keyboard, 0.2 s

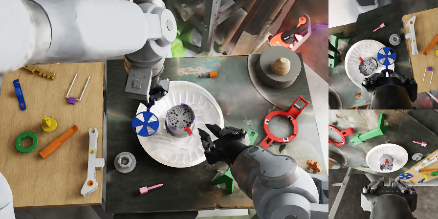R 86 785 333, -33 68 65, -88 2 -47, 17. L -36 833 415, 0 100 3, -99 -1 16, 8. Camera 959, 0 90 44, 100 0 0

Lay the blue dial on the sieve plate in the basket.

L> d21 w10 q4 x8
